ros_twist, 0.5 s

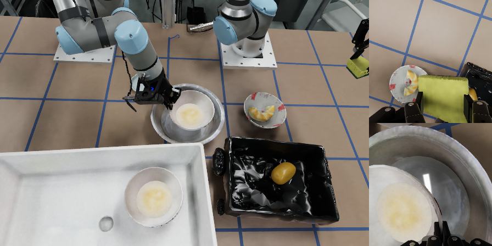R 400 12 101, 4 32 -95, -16 -93 -32, 6. L 435 507 366, 0 0 -100, 94 35 0, 47. Camera 870 18 798, -50 6 -86, 1 100 6

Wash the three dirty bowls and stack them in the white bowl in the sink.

right_twist: {linear: {x: -0.002, y: 0.000, z: -0.047}, angular: {x: 0.00, y: 0.00, z: 0.00}}
right_gripper: {position: 0.000}
left_twist: {linear: {x: 0.000, y: 0.000, z: 0.000}, angular: {x: 0.00, y: 0.00, z: 0.00}}
left_gripper: {position: 0.007}
